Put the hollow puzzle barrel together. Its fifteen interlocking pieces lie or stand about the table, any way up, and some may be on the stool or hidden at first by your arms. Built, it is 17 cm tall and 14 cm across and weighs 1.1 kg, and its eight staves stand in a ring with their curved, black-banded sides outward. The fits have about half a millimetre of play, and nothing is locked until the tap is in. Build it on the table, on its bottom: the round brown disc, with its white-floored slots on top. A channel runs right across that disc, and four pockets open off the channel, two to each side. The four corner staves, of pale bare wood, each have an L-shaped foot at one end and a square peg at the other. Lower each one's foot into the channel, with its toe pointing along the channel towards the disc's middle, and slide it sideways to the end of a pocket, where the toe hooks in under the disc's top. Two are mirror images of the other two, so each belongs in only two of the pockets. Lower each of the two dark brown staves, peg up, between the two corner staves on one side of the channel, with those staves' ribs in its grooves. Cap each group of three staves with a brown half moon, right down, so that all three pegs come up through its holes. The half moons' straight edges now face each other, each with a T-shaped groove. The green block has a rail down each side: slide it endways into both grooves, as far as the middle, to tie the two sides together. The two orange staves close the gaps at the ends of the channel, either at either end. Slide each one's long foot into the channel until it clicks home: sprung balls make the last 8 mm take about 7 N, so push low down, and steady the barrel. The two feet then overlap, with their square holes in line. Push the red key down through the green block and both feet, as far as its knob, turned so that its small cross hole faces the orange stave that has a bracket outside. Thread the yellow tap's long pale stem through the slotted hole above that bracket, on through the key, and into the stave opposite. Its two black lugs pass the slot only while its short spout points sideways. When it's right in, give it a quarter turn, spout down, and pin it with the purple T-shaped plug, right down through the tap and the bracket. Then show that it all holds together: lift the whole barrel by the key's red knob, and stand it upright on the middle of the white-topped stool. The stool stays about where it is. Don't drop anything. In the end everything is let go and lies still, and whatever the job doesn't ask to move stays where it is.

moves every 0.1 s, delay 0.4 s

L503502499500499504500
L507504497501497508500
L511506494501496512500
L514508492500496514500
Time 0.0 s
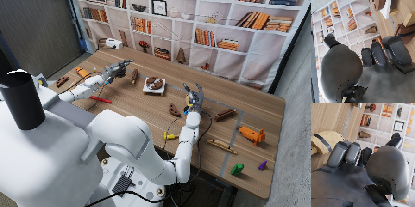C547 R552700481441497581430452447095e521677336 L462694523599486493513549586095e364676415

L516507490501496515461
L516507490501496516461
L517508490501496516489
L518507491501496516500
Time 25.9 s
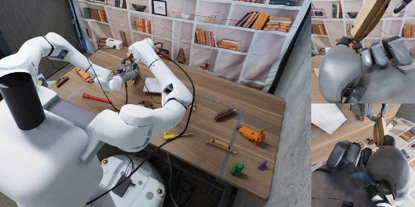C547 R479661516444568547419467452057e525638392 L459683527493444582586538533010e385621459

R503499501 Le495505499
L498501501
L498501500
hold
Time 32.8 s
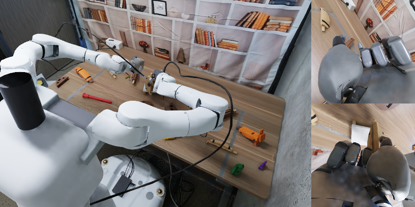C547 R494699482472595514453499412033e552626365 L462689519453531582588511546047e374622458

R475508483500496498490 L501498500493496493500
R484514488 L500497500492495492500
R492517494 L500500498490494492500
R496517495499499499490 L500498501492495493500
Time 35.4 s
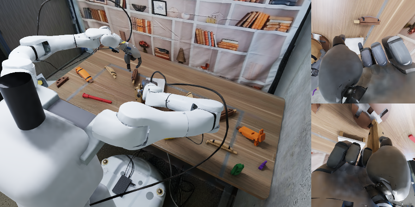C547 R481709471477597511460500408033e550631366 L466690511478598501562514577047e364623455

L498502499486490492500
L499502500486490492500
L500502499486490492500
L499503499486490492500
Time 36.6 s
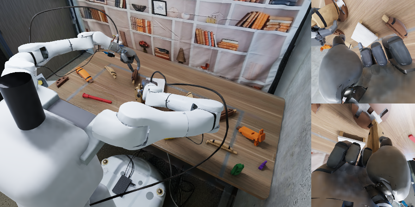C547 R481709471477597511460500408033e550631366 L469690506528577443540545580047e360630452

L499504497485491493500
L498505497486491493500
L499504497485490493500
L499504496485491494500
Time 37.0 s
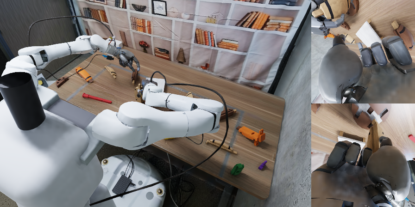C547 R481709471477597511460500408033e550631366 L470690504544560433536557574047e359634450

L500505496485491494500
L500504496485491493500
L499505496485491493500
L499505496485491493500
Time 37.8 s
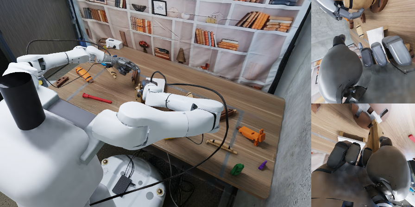C547 R481709471477597511460500408033e550631366 L472690501571516431534577554047e355641445

L501505494484492493500
L502505492485493492500e496517487
L502504492485493492500e496517486
L502504492485492491500
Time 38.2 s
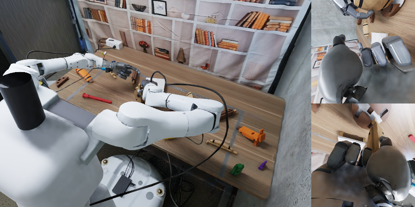C547 R481709471477597511460500408033e550631366 L472690500579493440538583540047e354646442

L502504492485492492500
L502504492487494493500
L502503493489495493500
L502502496494497496500
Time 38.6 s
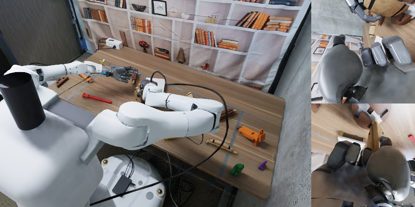C547 R481709471477597511460500408033e550631366 L473690498583471453545585527047e352651437

L501502496
hold
hold
hold
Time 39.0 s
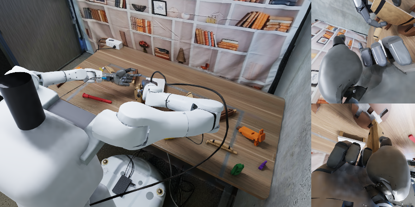C547 R481709471477597511460500408033e550631366 L474691496583458464550585518047e351654434

hold
R501503498
R501506495501500501490
R501511496
R502514497
R501512499
R500508500
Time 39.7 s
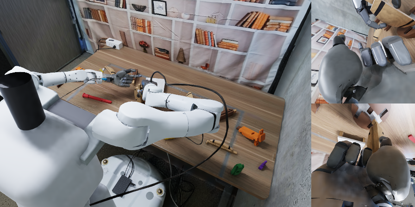C547 R481709471476596511460501408033e550631366 L474691495583458464550584518047e351655433

R500505501
R501503501
R502502502
R502501503
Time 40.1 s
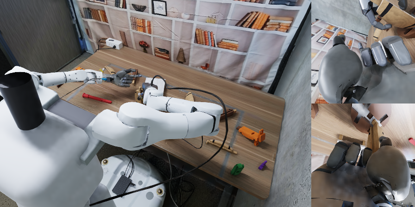C547 R481714470476596511460501408033e549633365 L474691495583458464550584518047e351655433

R502500503
R502500503
R503500504
R504500505
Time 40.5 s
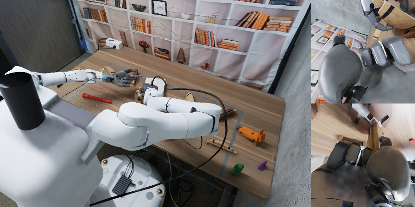C547 R481715470476596511460501408033e549634365 L474691495583458464550584518047e351655433

R504500504
R504500502
R503500501
R502500500
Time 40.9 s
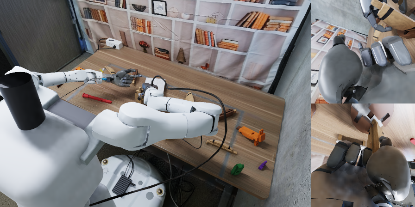C547 R481715472476596511461501408033e549634365 L474691495583458464550584518047e351655433

R502500500
R502500500
R502500500
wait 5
R501501501
R501501502501502501490
R503501505
R503501507
R502501506
R501501505
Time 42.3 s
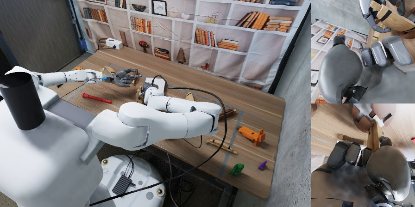C547 R482715472476596512459501409033e549634366 L474691495583458464550584518047e351655433

R502501505
R502501505
R503501506
R503501506
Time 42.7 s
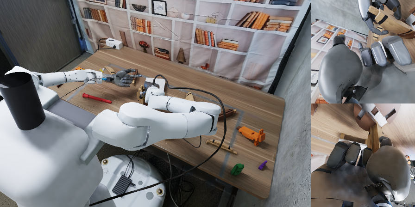C547 R484715475476596513458502409033e548634366 L474691495583458464550584518047e351655433

R503501505
R501501503
hold
hold
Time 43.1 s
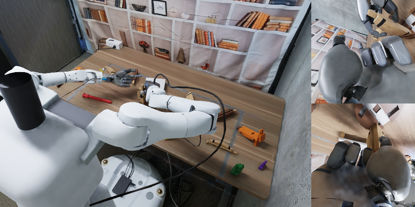C547 R485715477475596513459502409033e548634367 L474691495583458464550584518047e351655433

hold
R500501500500499500521
R500501500500499500521
R500501499500500500518
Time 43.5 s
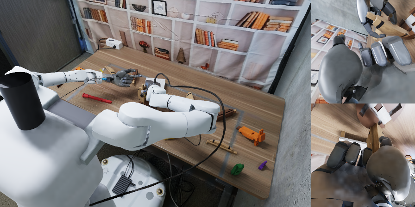C547 R485715478475596513459502409033e548634367 L474691495583458464550584518047e351655433

hold
hold
hold
hold
R504492497 L498502503504502502484
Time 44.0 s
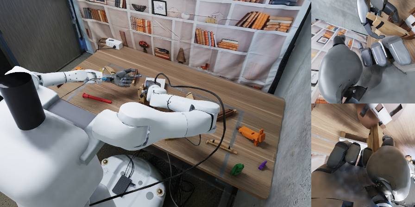C547 R485715478475596513459501409048e548634367 L474691495583458464550584518047e351655433

R510485495 L495504505507504503484
R514480496 L493504509511506505495
R513479496 L492504510513507506500
R511480496 L492503512514508506500
R510482496 L492504513515508506500
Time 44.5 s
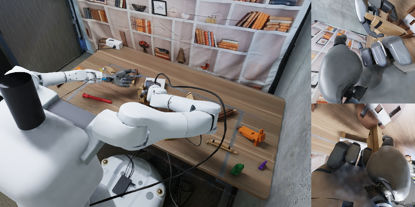C547 R486714477475596512459501409048e549633366 L473692496583460461549585520037e351654434

R505489498 L492504513515508506500
R501495500 L493504512514508507500
L493504512514508507500
L493503512515509506500
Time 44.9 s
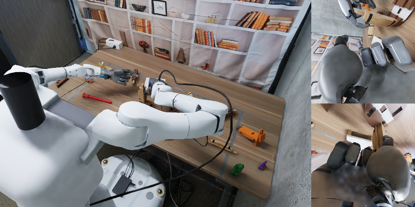C547 R492706474475596512459501409048e552628362 L469695499580480444544584532033e355651438

L493503512515509506500
L493503512515508507500
L493503511515508507500
L492503511515509506500
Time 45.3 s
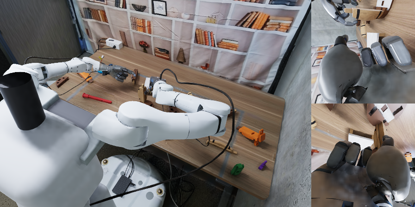C547 R493705474475596513459502409048e553627361 L464698503573501432540580544033e359648443

L493504511515509506500
L493504511515508507500
L493504511515508507500
L492504510514509506500
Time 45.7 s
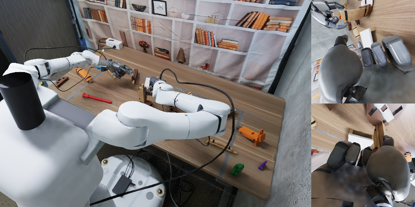C547 R493705474475596513459501409048e553627361 L460701507563524426539573556033e363645446

L493504510514509506500
L493505511515508507500
L493504511515508507500
L493504510515509507500
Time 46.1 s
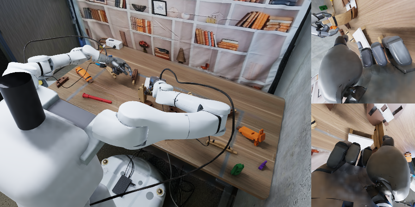C547 R492705474475596513459501409048e553627361 L456704511552543426539565565033e366643449

L493504510515509507500
L493504510515509506500
L492504510515509506500
L492505510515509507500
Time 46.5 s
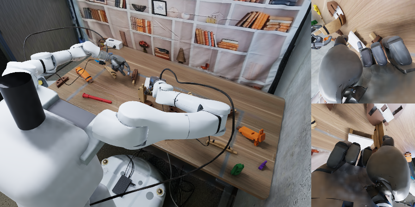C547 R492705474475596513459501409048e553627361 L452707515537563432541554573033e370640451

L493504510515509507500
L492504510514508507500
L491504509514508507500
L491505509515509507500
